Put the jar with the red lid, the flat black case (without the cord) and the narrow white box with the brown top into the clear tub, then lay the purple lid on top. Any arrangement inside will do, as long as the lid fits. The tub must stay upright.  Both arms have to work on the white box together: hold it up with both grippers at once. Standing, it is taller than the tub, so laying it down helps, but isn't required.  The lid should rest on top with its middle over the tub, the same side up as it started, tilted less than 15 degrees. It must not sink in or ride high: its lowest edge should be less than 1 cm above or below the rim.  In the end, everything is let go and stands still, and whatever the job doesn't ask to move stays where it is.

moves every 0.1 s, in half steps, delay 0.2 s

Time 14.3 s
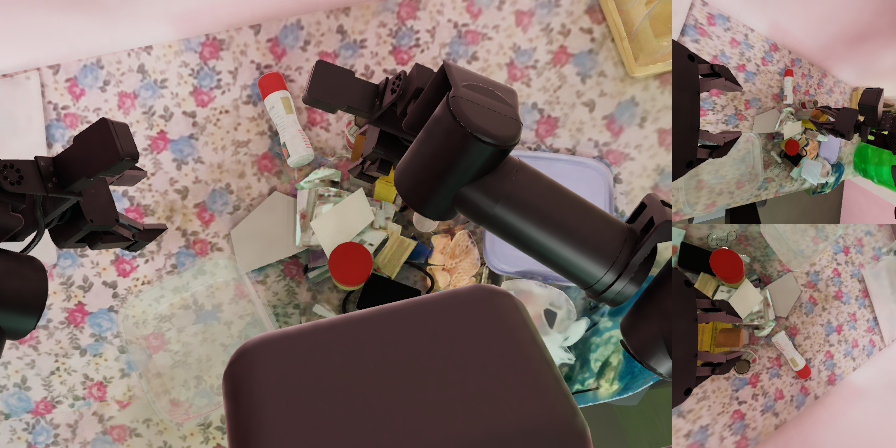C575 R503751339467594507524501597035e575691279 L443729315551583522539500408061e402685220

R500502500500500500473
R499502498500500500473
R499482498 L512500503501500497500
R501462497 L522502506
R495448498501492513490 L541502509504500494500
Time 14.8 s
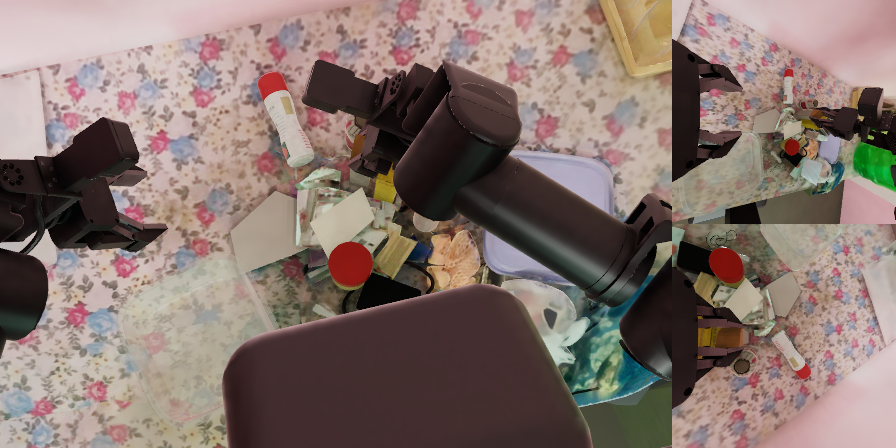C575 R503751338467594507525501597027e575691279 L444729315552583522539500408061e403685220

R491448493499484524490 L553502512505500491500
R497464488496480536490 L559502510504500490500
R497478488496476543490 L559504510502500490500
R503488486495476544490 L557504511502500490500
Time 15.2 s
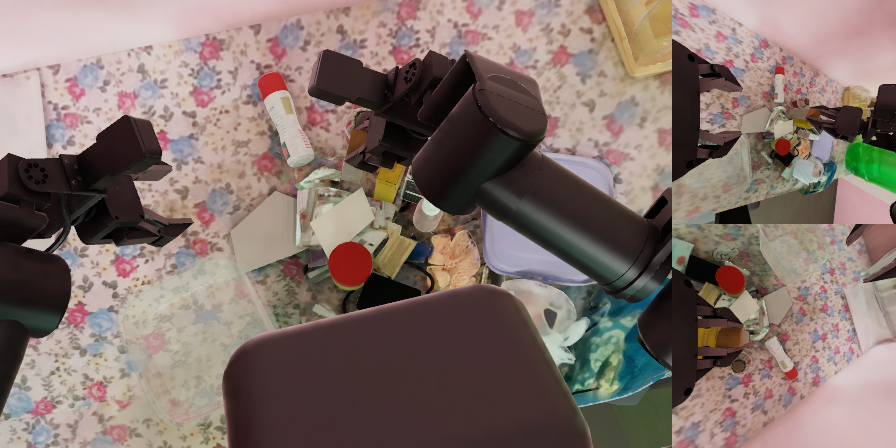C575 R500742337456590503516504599027e580691278 L452729317556580524539501408061e406688221

R502488484495476544490 L559502512504500490500
R503488486495476544490 L557502513505500491500
R503488486495476544490 L559504510503502492500
R501488487495476544490 L559504510502502490500
